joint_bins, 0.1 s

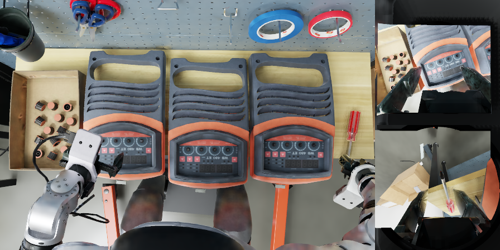R joints -16 -57 37 59 -99 -17 -18, 152 -413 19, 33 -15 -93, 43 90 1, 52. L joints 20 35 17 -48 -36 69 -7, 164 204 152, 50 -17 -85, -31 -95 0, 82. Camera 153 0 855, 10 2 -99, 3 -100 -2

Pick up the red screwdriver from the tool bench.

123 132 129 138 126 129 123 162 128 128 128 128 128 128 128 255
